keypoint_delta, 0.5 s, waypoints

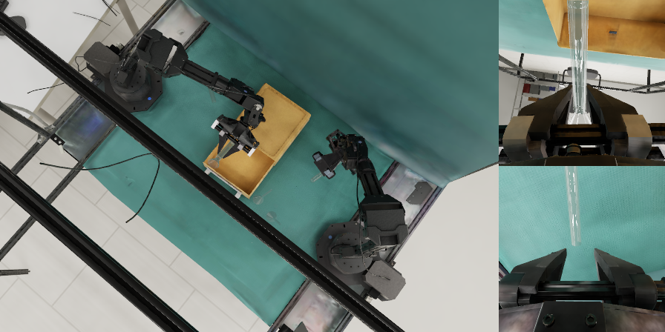R 314 1447 346, 0 100 4, -57 -3 82, 36. L -81 1352 335, -52 66 -54, 79 14 -59, 16. Camera 1509, 0 98 21, 100 0 0

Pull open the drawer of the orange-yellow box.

R499517495498497489503502482 L500499500488498509513503491
